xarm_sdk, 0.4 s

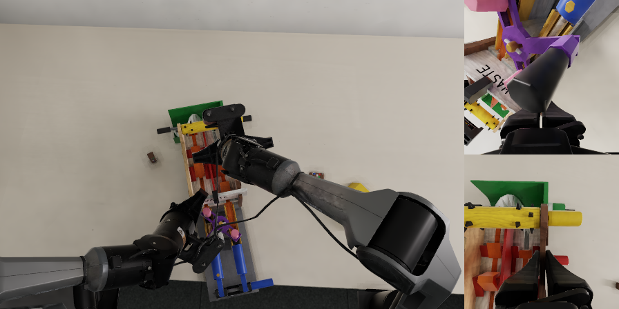R 314 40 110, 47 13 -87, 25 -97 -1, 7. L 165 122 102, 55 -6 -83, -65 59 -48, 0. Camera -3 12 840, 38 3 -93, 5 -100 -1
right.set_servo_cartesian([313.8, 40.0, 110.0, -179.5, -29.3, 14.1])
right.set_gripper_position(62)
left.set_servo_cartesian([164.7, 121.6, 102.2, -150.2, 16.9, -122.5])
left.set_gripper_position(0)

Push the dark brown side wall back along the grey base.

right.set_servo_cartesian([319.0, 37.8, 113.2, -180.3, -30.2, 14.5])
right.set_gripper_position(0)
left.set_servo_cartesian([168.5, 117.5, 106.8, -148.7, 17.0, -122.8])
